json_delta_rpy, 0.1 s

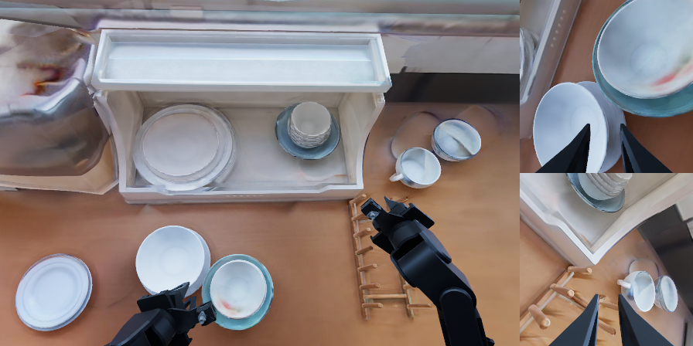R 490 -236 142, 79 -2 -62, 47 -62 63, 20. L 337 175 94, 55 -34 -77, -83 -36 -44, 29. Camera 306 69 782, 38 -7 -92, -5 -100 5

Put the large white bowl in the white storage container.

{"left": {"position": {"x": 1.8, "y": 2.0, "z": -5.4}, "rotation": {"roll": -0.2, "pitch": -0.2, "yaw": -0.1}, "grip": 0.30}}
